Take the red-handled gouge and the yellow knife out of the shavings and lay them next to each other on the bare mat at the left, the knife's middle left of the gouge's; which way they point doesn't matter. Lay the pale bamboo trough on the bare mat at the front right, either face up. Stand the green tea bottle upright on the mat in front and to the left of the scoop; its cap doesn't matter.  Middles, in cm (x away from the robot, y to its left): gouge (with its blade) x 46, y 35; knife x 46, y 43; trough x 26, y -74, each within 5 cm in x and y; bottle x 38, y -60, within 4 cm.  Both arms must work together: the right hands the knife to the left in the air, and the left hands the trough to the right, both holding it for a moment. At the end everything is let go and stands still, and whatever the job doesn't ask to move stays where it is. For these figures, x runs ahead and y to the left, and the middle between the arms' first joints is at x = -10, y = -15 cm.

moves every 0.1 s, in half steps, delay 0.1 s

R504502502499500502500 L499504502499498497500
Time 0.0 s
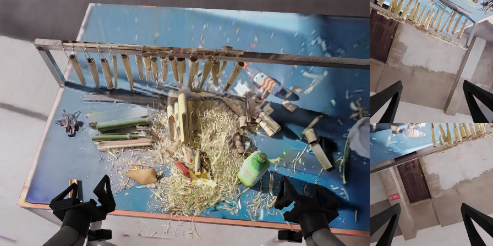C561 R571680310502534594406469512089e604729222 L442681311503535594407535490089e406729223

R503508504498500504500 L498508504496498494500
R512516506497504510500 L493516510493496483500
R521524511496508516500e488530501 L488524514489494477500e505518503
R526534515495508522500e483536498 L487534516485492468500e507522499
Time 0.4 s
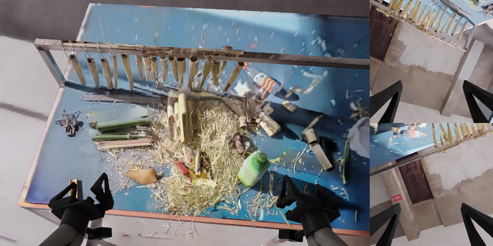C561 R573683311501536593408463515089e602731221 L440684313504539592411543485089e407730223

R528532515497510523500 L489530517486490466500
R535534516495512527500 L486530518486488466500
R533542519494512529500 L486538520484490465500
R534542517494512529500 L486540520482490464500
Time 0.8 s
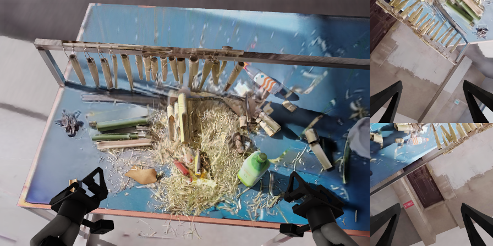C561 R580689315503538592418448524089e599737219 L437689317507545589425561475089e408733222

R532544516494510529500 L486538520482490464500
R533542519494510529500 L488538519484490465500
R533542519494512529500 L488538519485490463500
R531542518494512529500 L488538519483490462500
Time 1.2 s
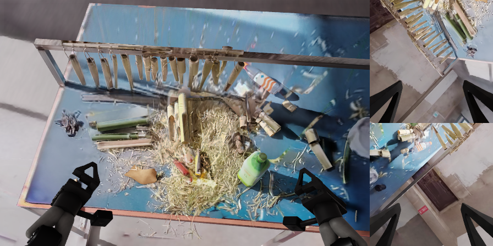C561 R586696318503542591431435532089e596741216 L434694320511551585442573464089e409734220

R532542516494510529500 L488536519482490464500
R531542518495510527500 L486536518484490465500
R536540518495512527500 L486536520485490463500
R538540517494512529500 L486534520485490463500
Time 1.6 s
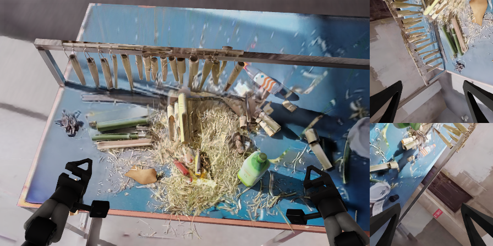C561 R594706322501546589449424541089e594743214 L431702325520557580468581450089e409735219

R538538517494512529500 L486532520485490463500
R536538518494512529500 L486532520485490463500
R536538518496512529500 L486534520485490463500
R536540518496512529500 L486534520485488463500
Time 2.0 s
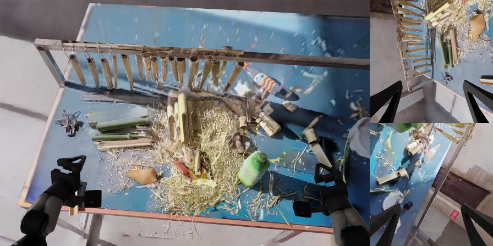C561 R601713326499550587469417547089e593745213 L427709329529558576494580441089e409735219

R535540516494512529500 L486534520484488465500
R529536517494512529500 L487532520484490465500
R525534517494510529500 L487532520485490463500
R518532518493508528500 L486534520484488465500
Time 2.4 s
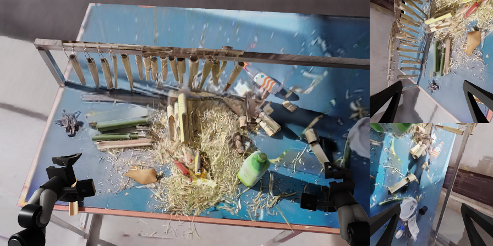C561 R608721329496553585491416553089e593746214 L424715333538557573518572433089e408735219

R512530520493508528500e502510519 L484534519486488466500
R502528521491506527500e502510521 L483536516487486469500
R500524518493506528500 L481538515486484470500
R498522517492506529500 L480542512484480474500e504514505
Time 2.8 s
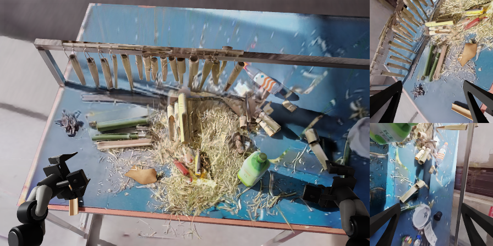C561 R609727332491557582508418557089e594746216 L421721336543555571537561430089e408736220

R492526516489504530500 L478546509483478476500e504516505
R486522518488504528500 L477542506486476479500
R479520519488502528500 L472542506487474482500
R470518519488500528473 L478552504484472483500
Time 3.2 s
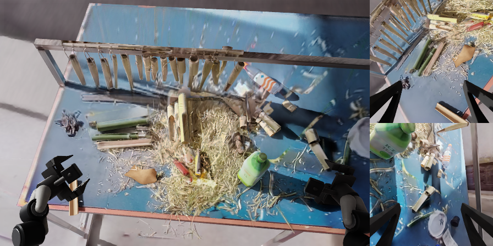C561 R608733336481560578530428563089e595747219 L415732338540557572560543432089e408738221

R469516518486500527473 L477556502483470485500
R464516518486500527485 L477558497481470488471
R461514518488498528500e520482514 L473562495480468490471
R460514518488498528500e520480513 L473564495480468490483
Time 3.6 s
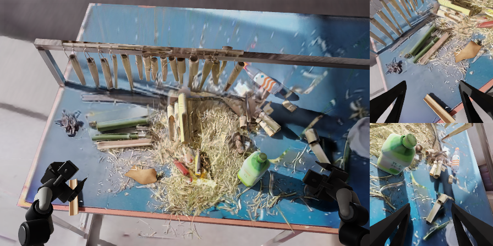C561 R602737339469562572544442568061e598745223 L409742339528563573577530444059e408738221

R463516519487498525500 L476564494480468490500
R466520518486500527500 L476560494481468493500
R468512519488500528500 L475556496481468493500
R468510519488500528500 L474554498482468491500
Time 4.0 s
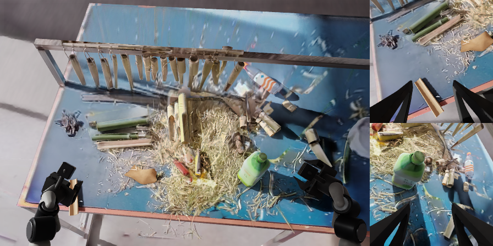C561 R595741342457562566554459574061e600743226 L403757337515572568590518461059e408739223

R468512519488502528500 L471552499484468492500
R468510519489502526500 L467552499483466494500
R468510519489500526500e514484521 L468554497482464491500
R470510519489500526500e514484521 L471552499482466491500
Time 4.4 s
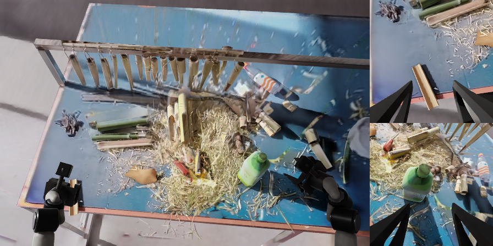C561 R588744345445557561561478576061e601743230 L397769337504580560598509482059e408742229

R471514517488502523500 L470550498484466492500e507514539
R474510516491502522500 L470550498484466492500e509516540
R478506516493500519500 L468554497482466491500
R486502513494500515500 L475550501485470490500
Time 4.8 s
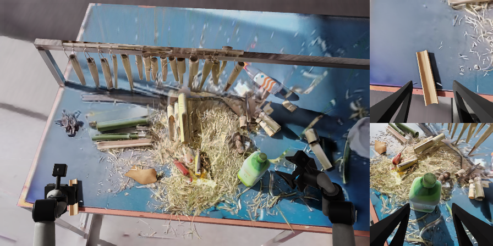C561 R583747348437553557564494577061e603741233 L391781336495587549600503505059e410746237

R489502508496502512500 L479540502488476492500
R492500507498502508500 L481530502493482496500
R493500505 L487526504496488500500
R495498504 L495526506496494500500
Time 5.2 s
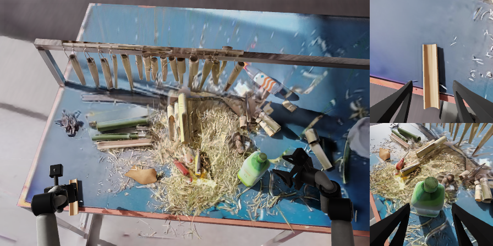C561 R581748349435551556564499577061e603742235 L388788337493590543598499518059e414749244

R498498504 L495522506e494492504
R498500504498500504500e506492501 L490514506e491490500
R496500503e506490501 L495512504
L496514503
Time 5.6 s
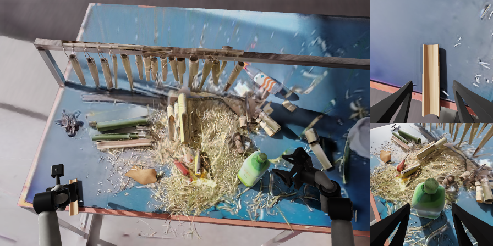C561 R581748349434550556565500576061e603741235 L388792338493591542598499520059e414749245

L497514505
L493512505
L494508504
L495502502
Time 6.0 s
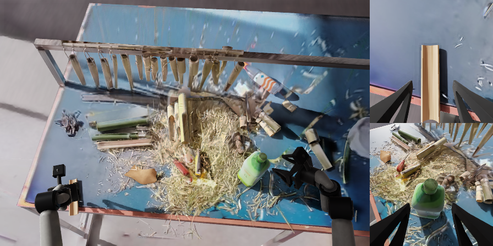C561 R581748349434550556565500576061e603741236 L388795339493591541598498520059e414749246

L495500502
L495500502
L496502500
L494500499
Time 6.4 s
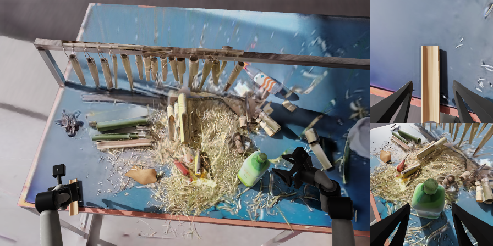C561 R581748349434550556565501576061e604741236 L388795339493591541598499520059e414749246

L494500499
L495500497
L496500498
L496500498
L496502498
L496500498
L496500498
L496502498
L496500498
L496500498
R495504506 L495508502
R487510512 L492516503
R475516523 L492532507
R468518533 L490542511
R465520534 L492536512
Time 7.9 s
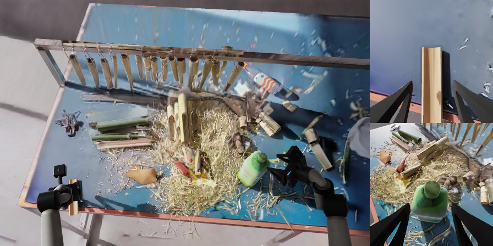C561 R575753353433550555564502577061e604740238 L387801341493591541598499520059e414749247

R469518534 L491524509
R478510529 L491508509
R485506524 L495506506
R494500517 L495504502
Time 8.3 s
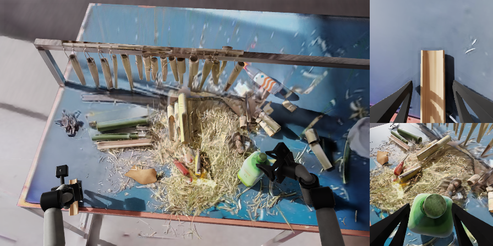C561 R569757358433551555564502577061e604740242 L386804342493591541598499520059e414749248

R497500510
R501498507503502499460 L496500500500498500460
R502496505503502499460 L496500500500498500460
R503496504503500499460 L496500498499498502460
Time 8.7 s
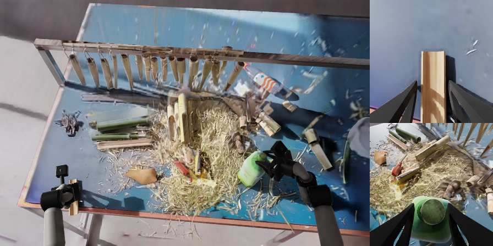C561 R568757359434551555564501577038e604739244 L386804342493591541598499520034e414748248

R503496504502500501463 L496500498501500503467
R503496504502500501463 L496498498499500502467
R503496504503500499463 L495500497499500502467
R501496503 L496500498
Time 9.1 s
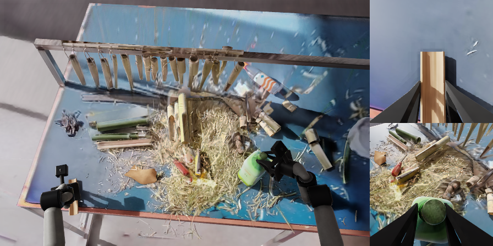C561 R568757359434551555564501577038e604739244 L386804342492591541598499520033e414748248

R504496502 L496500498
R504494502 L496494495
R501494503 L495488497
R501482503 L499468497
R502476501 L496454498
R504476502 L496462503
R498472504 L500470500
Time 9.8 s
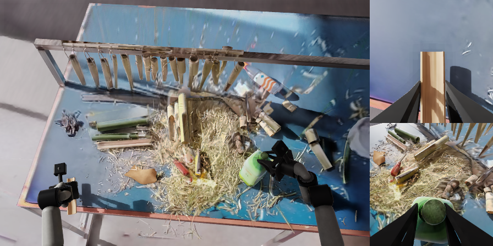C561 R569756359434551556565501576038e604739244 L386798343492591542598499520033e413748249

R496472503 L500470496
R498470504 L498466499
R498472504e507486504 L497474501
R497476501e508486502 L500478500
